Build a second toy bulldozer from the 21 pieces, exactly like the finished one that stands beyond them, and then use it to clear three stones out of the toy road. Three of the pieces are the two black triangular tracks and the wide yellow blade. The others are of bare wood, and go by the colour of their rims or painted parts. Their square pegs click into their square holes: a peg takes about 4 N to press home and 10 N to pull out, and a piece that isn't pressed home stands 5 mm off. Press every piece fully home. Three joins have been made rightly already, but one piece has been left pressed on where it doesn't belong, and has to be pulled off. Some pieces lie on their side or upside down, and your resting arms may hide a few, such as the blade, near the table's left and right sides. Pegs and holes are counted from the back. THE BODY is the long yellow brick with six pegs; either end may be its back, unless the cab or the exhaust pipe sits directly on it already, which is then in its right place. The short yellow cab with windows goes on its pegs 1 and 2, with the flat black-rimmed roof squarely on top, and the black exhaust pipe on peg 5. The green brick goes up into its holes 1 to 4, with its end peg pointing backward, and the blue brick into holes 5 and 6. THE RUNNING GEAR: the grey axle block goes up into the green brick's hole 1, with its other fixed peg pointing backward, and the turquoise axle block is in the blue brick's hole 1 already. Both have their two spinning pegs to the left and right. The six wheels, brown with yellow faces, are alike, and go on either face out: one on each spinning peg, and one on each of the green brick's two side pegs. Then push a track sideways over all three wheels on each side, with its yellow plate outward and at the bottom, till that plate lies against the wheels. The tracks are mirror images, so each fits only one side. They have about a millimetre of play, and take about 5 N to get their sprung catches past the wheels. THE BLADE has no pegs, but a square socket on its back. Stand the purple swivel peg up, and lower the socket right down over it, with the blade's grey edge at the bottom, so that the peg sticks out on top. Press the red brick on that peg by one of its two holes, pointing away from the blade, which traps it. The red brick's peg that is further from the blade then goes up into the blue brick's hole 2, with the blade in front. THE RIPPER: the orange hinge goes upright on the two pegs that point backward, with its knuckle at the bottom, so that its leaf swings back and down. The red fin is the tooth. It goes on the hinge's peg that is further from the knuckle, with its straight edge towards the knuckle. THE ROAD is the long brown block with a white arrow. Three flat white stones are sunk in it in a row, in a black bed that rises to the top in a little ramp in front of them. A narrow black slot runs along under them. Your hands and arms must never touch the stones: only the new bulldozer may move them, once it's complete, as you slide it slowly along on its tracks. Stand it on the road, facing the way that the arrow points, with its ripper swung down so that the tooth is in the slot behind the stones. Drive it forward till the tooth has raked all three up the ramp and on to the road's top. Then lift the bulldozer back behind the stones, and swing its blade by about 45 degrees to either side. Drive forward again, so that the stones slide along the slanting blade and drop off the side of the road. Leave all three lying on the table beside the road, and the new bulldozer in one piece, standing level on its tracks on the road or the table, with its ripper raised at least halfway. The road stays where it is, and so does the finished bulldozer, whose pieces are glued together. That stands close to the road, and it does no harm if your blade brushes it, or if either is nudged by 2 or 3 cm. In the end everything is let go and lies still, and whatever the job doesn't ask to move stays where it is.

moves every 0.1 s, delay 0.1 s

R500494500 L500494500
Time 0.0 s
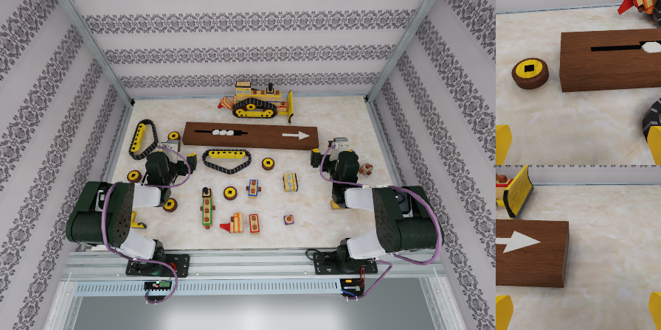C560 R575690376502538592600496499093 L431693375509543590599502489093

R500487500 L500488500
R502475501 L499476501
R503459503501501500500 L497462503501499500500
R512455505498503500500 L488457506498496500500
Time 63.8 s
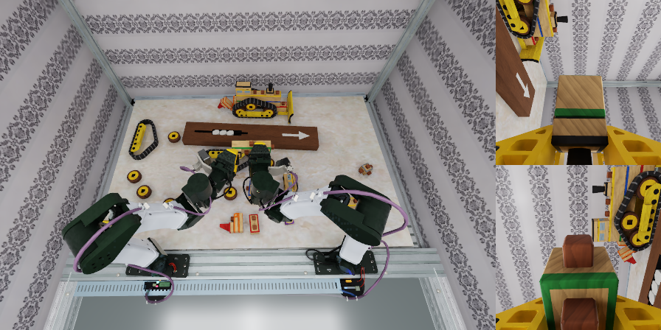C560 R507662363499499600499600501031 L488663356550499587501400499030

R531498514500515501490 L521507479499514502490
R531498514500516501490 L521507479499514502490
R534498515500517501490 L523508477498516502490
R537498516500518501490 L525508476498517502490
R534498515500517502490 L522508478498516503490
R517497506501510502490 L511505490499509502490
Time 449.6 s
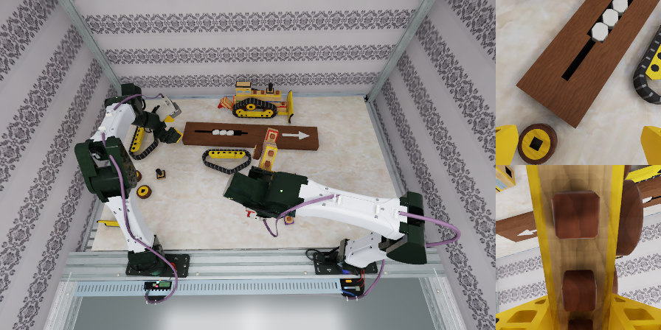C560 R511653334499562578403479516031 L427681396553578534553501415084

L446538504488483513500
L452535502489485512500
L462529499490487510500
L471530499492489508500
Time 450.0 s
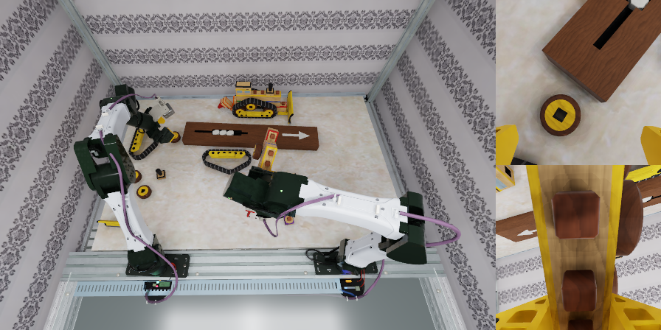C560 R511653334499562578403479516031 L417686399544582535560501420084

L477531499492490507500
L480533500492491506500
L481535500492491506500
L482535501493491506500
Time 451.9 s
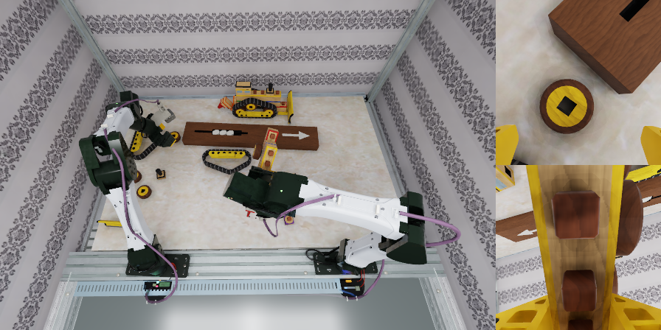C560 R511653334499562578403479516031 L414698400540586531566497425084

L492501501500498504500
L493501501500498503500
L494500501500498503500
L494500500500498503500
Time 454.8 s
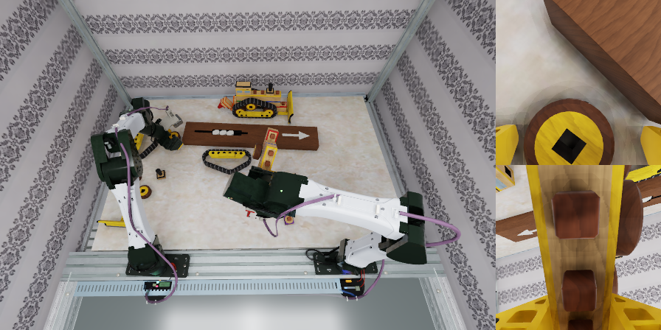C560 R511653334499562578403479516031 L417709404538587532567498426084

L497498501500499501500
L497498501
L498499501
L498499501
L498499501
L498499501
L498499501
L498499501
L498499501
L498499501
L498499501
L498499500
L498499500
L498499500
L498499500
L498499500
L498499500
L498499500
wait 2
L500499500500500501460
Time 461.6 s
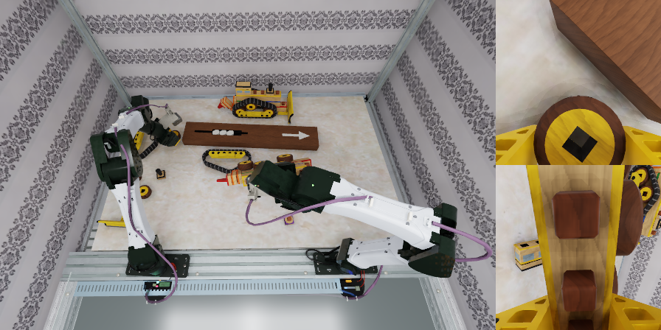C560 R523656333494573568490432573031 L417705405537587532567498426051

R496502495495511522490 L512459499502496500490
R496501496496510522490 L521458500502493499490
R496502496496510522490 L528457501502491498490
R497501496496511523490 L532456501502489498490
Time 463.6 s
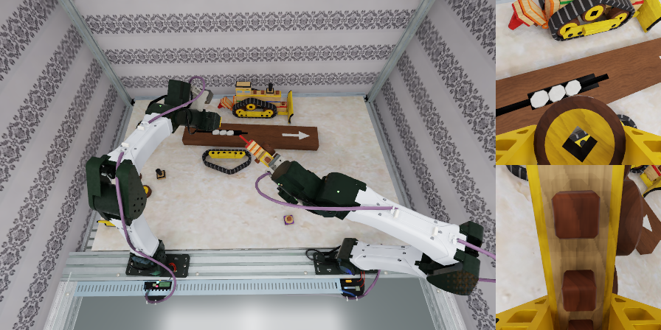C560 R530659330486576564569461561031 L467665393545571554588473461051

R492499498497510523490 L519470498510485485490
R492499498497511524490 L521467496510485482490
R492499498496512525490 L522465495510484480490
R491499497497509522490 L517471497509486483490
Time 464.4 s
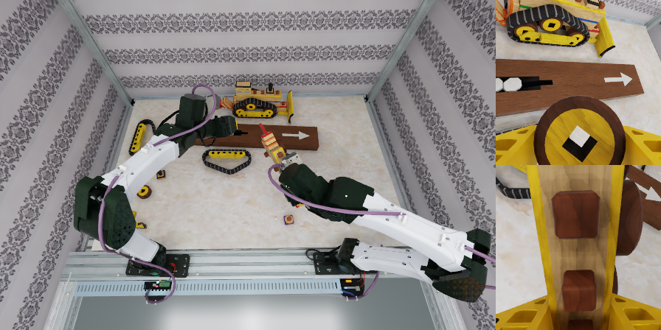C560 R532661329483575564589485543031 L483658379555556562582447476051

R490497498499505518490 L521459482508486471490
R489497499499502515490 L517460484507486471490
R488497500500500512490 L509465493507488477490
R488497500500499511490 L506467495506489477490
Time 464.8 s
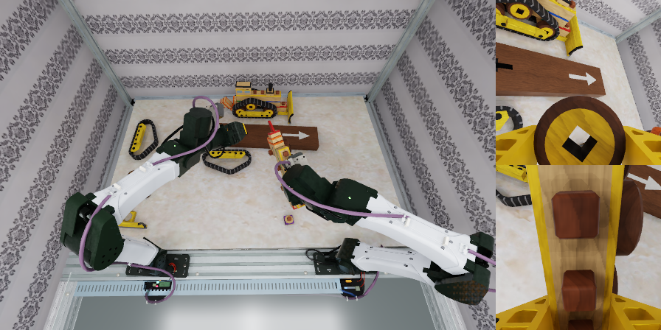C560 R533661329482575564593491537031 L491652370562545565570431481051

R488497500501498510490 L504470495506489478490
R488497500501498510490 L505473492505491479490
R488497500501498510490 L504473495506492483490
R488497499501498510490 L501473498507492484490
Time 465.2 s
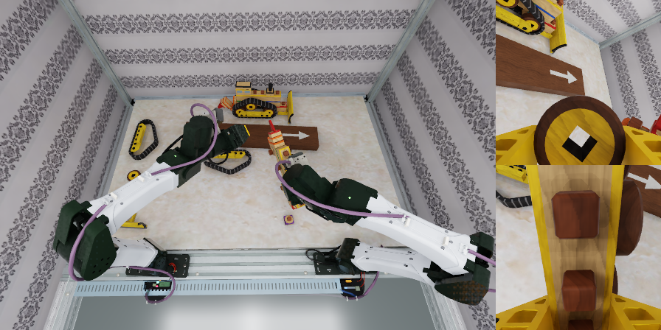C560 R533661329482575564593492537031 L493651366565539566561422485051

R489497499501498509490 L500476499507492485490
R489498499501498509490 L499479497506492485490
R489497500501498509490 L500479498506493486490
R489498500501498509490 L499478498507493486490
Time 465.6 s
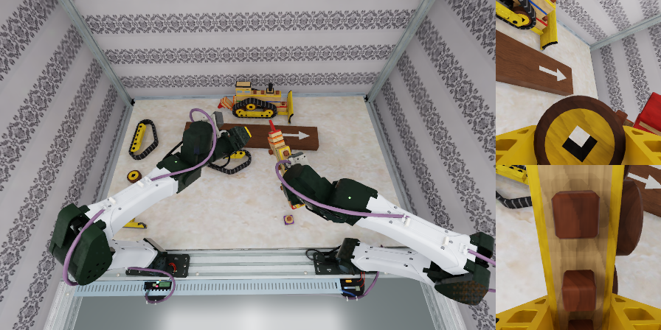C560 R533661329482575564593492536031 L495650363567534566554417488051

R489497500501498509490 L499478499507493486490
R489497500501497509490 L499478499507493486490
R489498500501497509490 L498478502507493488490
R489497499501497509490 L496478504508494490490
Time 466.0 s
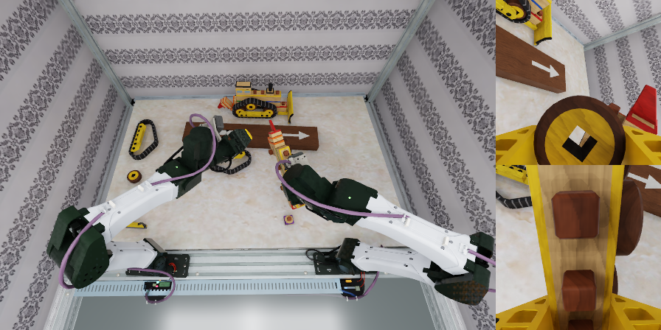C560 R533661329482575564593492536031 L496650361568531567549414490051

R489497499501497509490 L495478505508494492490
R489497499501497509490 L495479505508494493490
R489497499501497509490 L494480505508494493490
R489497499501497509490 L494480505508494493490
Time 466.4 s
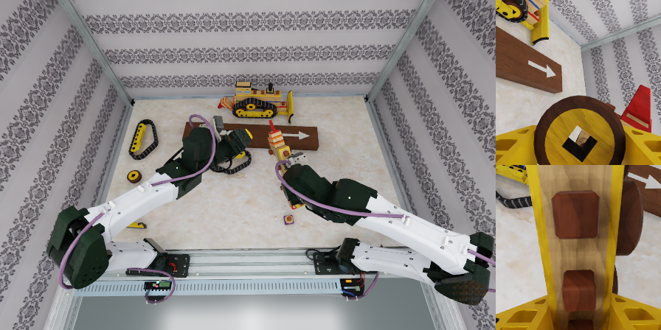C560 R533661329482575564593492536031 L497649361568530567548413489051

R489497499501497509490 L495480505508494493490
R489497499501497509490 L495481505507494493490
R489496500501498508490 L495482505507494493490
R490495501501498507490 L495482505507494493490
R492496502501499505490 L495482505508494493490
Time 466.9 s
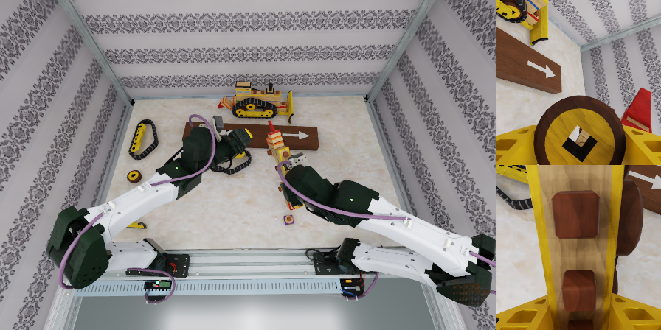C560 R532661329477574563593496538031 L496649361568529567548413490051

R495497501501499503490 L495481505508494494490
R496498501 L495482505508494494490
R497498501 L495482505507494494490
R497498501 L495481505507494494490
R497498501 L495482505507495494490
R497498501 L495482505507495494490
R497498501 L495482504507495494490
R497498501 L495482505507495494490
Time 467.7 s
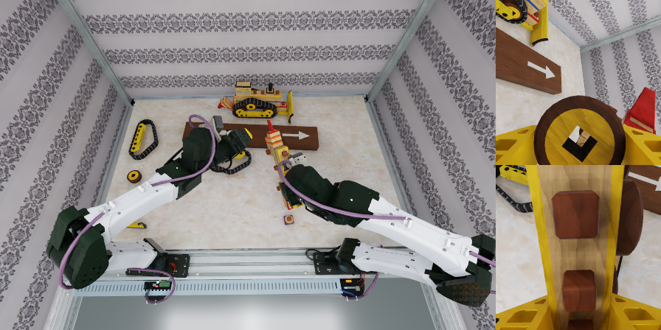C560 R531661329476573564592498538031 L496649361568529567548413490051

R497499501 L495482504507495494490
R498499501 L495482504507495494490
L495481505507495494490
L495482505507495494490
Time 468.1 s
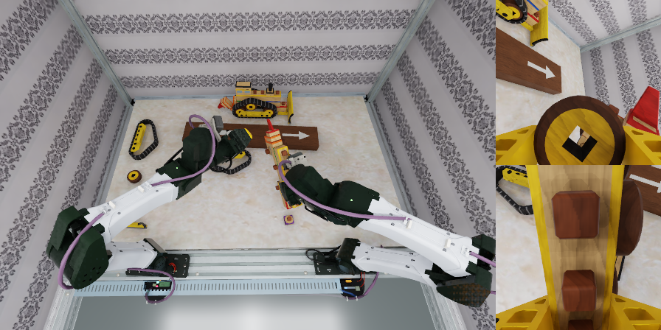C560 R530660329475573564592499538031 L496649361568529567548413490051

L495482505507495494490
L495482504507495494490
L498485494505495486490
L502488484503495479490
L503491475502495474490
L503487475501495470490
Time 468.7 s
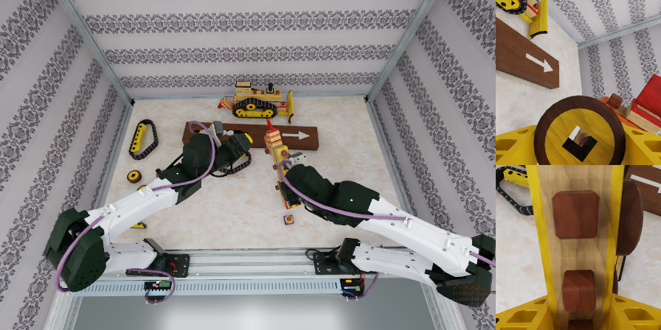C560 R530660329474573564592499538031 L498652356570527566542410492051

L499480476501494467490
L496475479501494466490
L495471487503494471490
L495470490503494473490
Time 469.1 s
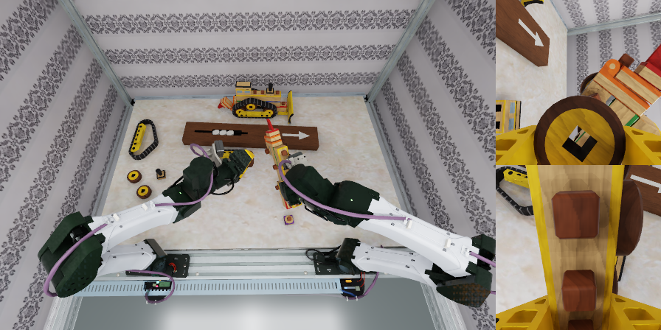C560 R530660329474573564592499538031 L500657345576517563522402500051

L495471491503494475490
L494475489503495477490
L496476496503494481490
L498474502505493485490
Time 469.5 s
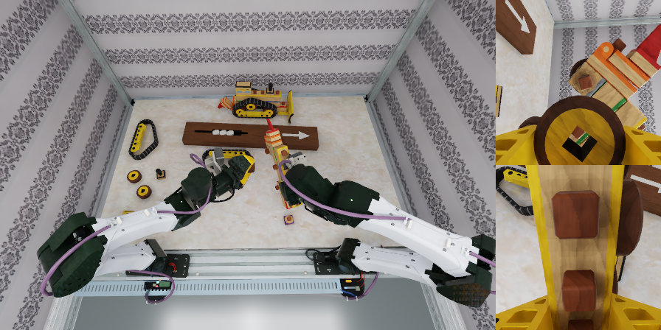C560 R530660329474573564592499538031 L502657342577510563511401503051

L500474505506493487490
L502479507505494489490
L503481509504494490490
L504481509504494491490
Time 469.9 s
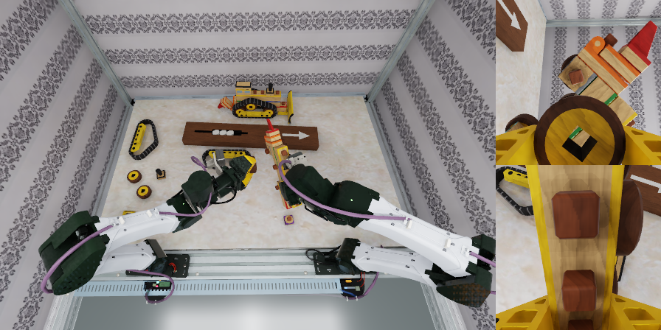C560 R530660329474573564592499538031 L503656341577507563507400502051

L504477508505494490490
L501474508506494490490
L498475508506494490490
L497476508505494490490
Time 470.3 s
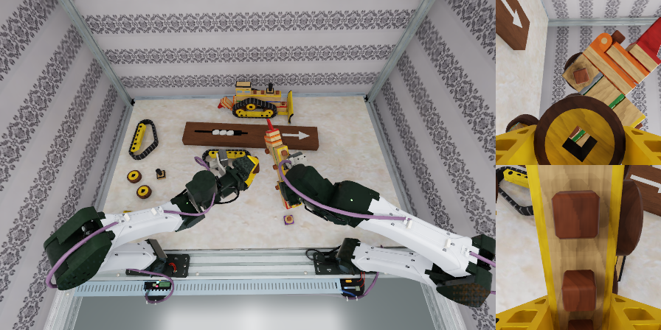C560 R530660329474573564592499538031 L505656341577507563507400503051

L497477508505494490490
L497477508505494491490
L497477507505494491490
L497477507505494491490
L497478507505494491490
L497478507505495491490
L497478507505495491490
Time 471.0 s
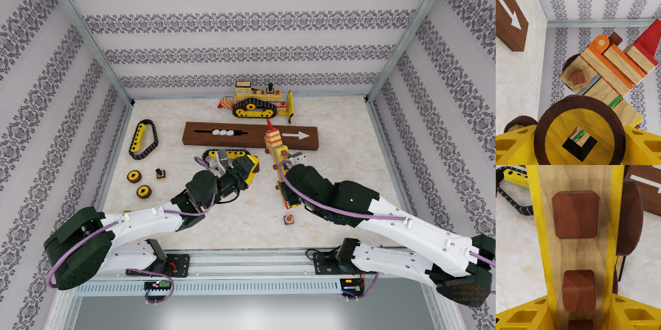C560 R530660329474573564592499538031 L505656342577507564506400503051

L497478507505495491490
L497478507505495491490
L497478507505495491490
L497478507505495491490
L498479506505495491490
L498482505504496493490
L499486502504498494490
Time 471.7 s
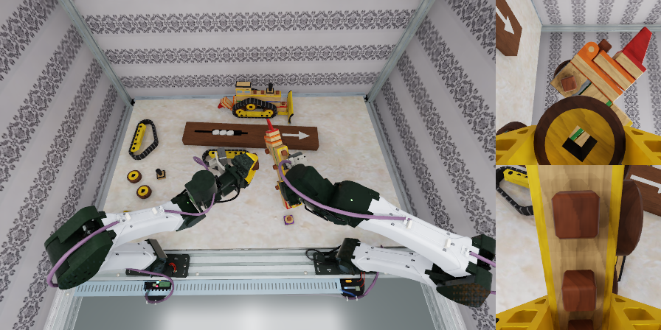C560 R530660329474573564592499538031 L504653343575502567502400501051

L499489501503499496490
L500491500503499496490
L500492500502500497490
L500492500502500497490
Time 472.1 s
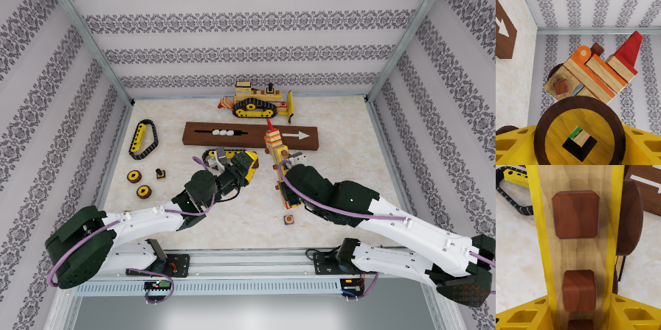C560 R530660329474573564592499538031 L504652343574501567501400500051

L500493499502500497490
L500493499502500497490
L500493499502500497490
L500492499502500497490
R500500500500502504490 L500492499502500497490
R500500500500503507490 L500494499502500498490
R500501499500505512490 L500494500
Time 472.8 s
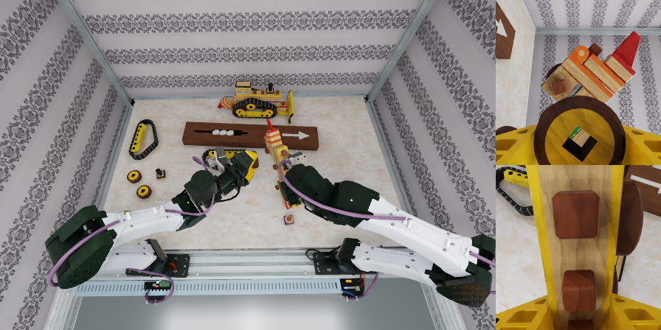C560 R530661329474572564592499538031 L504652343574500567500400500051

R500499498500507516490 L500494499
R499497499501508520490 L500494499
R498495500501509522490 L500494499
R497495501501509522490 L502493501505501501490
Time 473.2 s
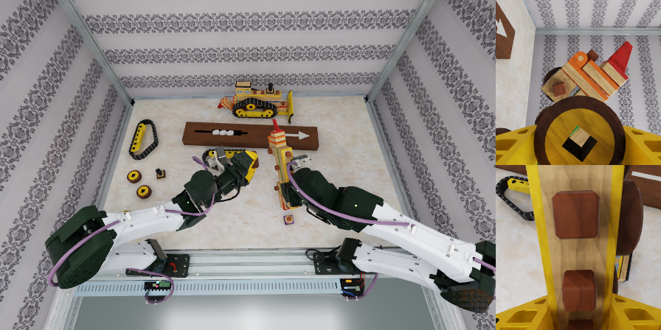C560 R531662328469568566594511533031 L504652343574500567500400500051

R496494501500508522490 L503492503508503503490
R495493501500507520490 L506490506512505508490
R494493501500505518490 L507490508516507512490
R494493501500504513490 L507491510519509514490
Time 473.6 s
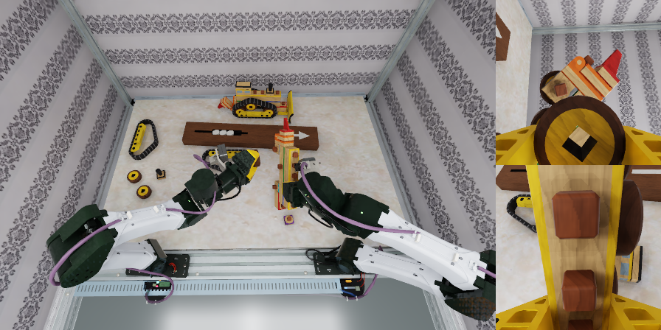C560 R531663328463563568593525526031 L506649345576497565504400492051

R494493501500502510490 L507496510520510517490
R495493501501501507490 L507500508520511518490
R496494500501501506490 L508500507520511519490
R497495500501501506490 L507502506520511519490
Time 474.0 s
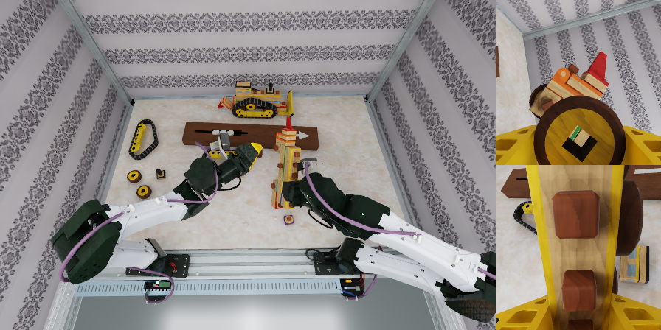C560 R531662329462562569592529525031 L507645349579495561513404475051

R497495500500501505490 L506504506520511519490
R497495500500501505490 L504507507520511519490
R497494500500501505490 L504507507520511519490
R497494500500501505490 L507508507519511517490
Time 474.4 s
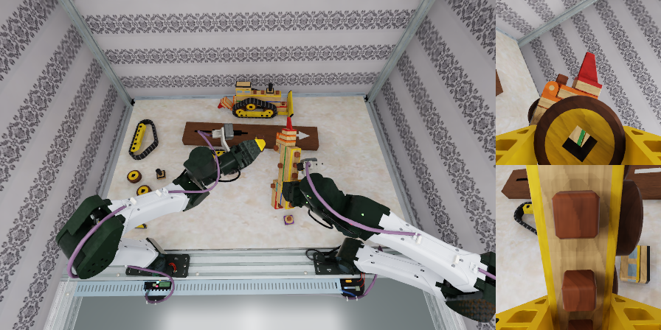C560 R531662329462562569592530525031 L508642353585495553525416452051

R497494500501500505490 L510508505518510516490
R497494500501500505490 L512512503512508512490
R497494500501500505490 L511513501507506509490
R497495500501500504490 L509513501503504506490
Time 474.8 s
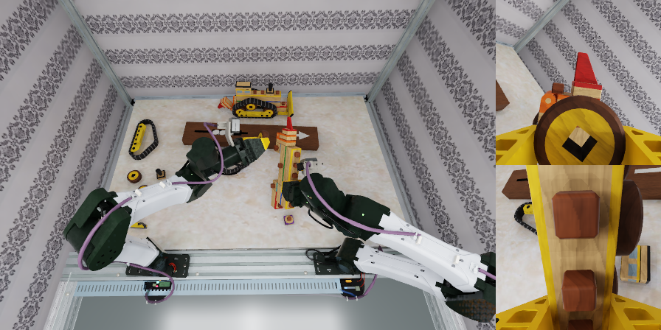C560 R531662328461562569592530525031 L512642355589497546529426439051

R497495500500500504490 L509511500502503505490
R497495500500501504490 L509509500502502504490
R497495500500501504490 L510508500502502503490
R497495500500500504490 L509507499501502502490
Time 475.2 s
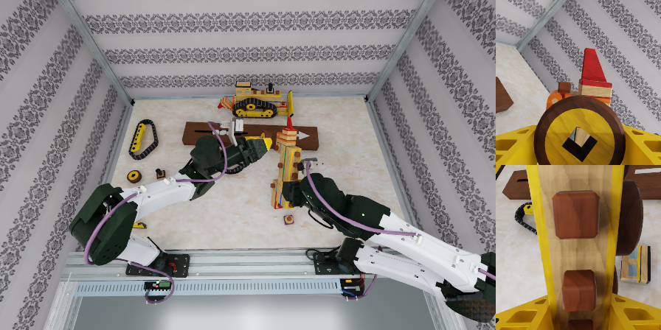C560 R531662328461562569592530525031 L513644356589498546530427438051

R497495500501500504490 L506505499
R497495500501500504490 L503502499
R497495500501500504490 L502500499
R497495500500500504490 L502500499
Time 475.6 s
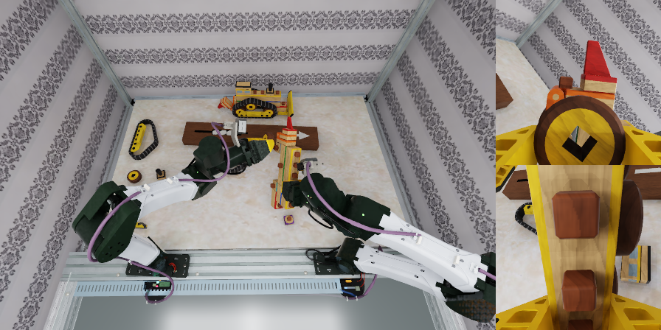C560 R531662328461562569592530525031 L515645356589499545530427439051

R497495500500501504490 L502501499
R497495500501500504490 L502501499
R497495500501501504490 L502501499
R497496500501500504490
R498496500500500503490
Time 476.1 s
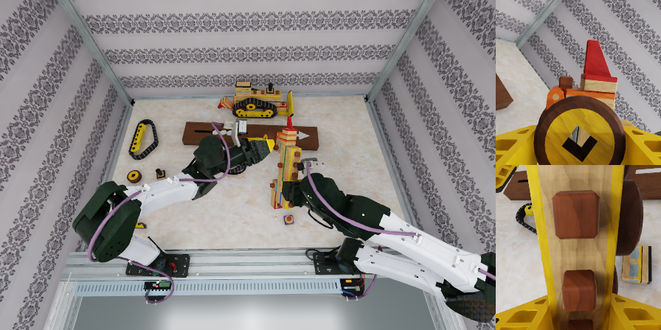C560 R531662329461561569592531525031 L515645356589499545530427438051

R498496501500501503490
R498496500
R498496500
R498496500
